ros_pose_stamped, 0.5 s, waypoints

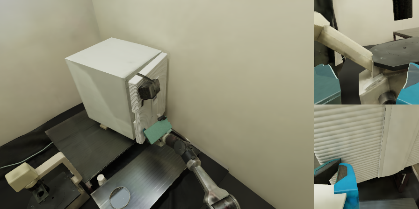R 486 -410 304, 91 -16 -38, -18 -98 -2, 0. L 509 233 210, 100 -9 3, -8 -98 -15, 143. Camera 34 5 1041, 50 -56 -66, -76 -65 -1
right_pose: {position: {x: 0.4855, y: -0.4100, z: 0.3036}, orientation: {x: 0.827, y: -0.082, z: 0.555, w: 0.041}}
right_gripper: {position: 0.0000}
left_pose: {position: {x: 0.5085, y: 0.2331, z: 0.2100}, orientation: {x: -0.690, y: 0.084, z: -0.718, w: 0.023}}
left_gripper: {position: 0.1428}

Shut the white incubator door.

right_pose: {position: {x: 0.5059, y: -0.4094, z: 0.3215}, orientation: {x: 0.815, y: -0.073, z: 0.573, w: 0.049}}
left_pose: {position: {x: 0.5085, y: 0.2331, z: 0.2103}, orientation: {x: -0.690, y: 0.084, z: -0.718, w: 0.023}}
